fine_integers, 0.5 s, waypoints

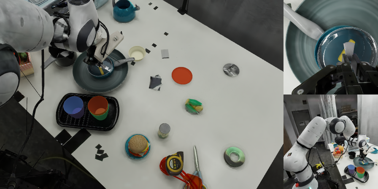R 682 -32 72, 2 -4 -100, -98 22 -2, 12. Camera 192 -431 929, 43 17 -88, 39 -92 1
68179,-3186,7186,19583,-24433,597,1182

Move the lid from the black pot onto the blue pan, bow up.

68658,-3383,6219,19654,-24534,959,0
